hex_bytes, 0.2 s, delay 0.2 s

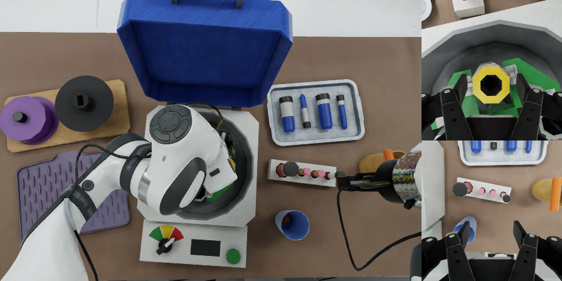R 328 580 4, 0 100 0, 100 0 7, 67. L 57 724 44, 33 94 -14, -30 -3 -95, 65. Camera 851, 2 99 16, 100 -2 0

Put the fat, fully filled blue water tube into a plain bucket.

8008008008008008003E3800800800800800800428
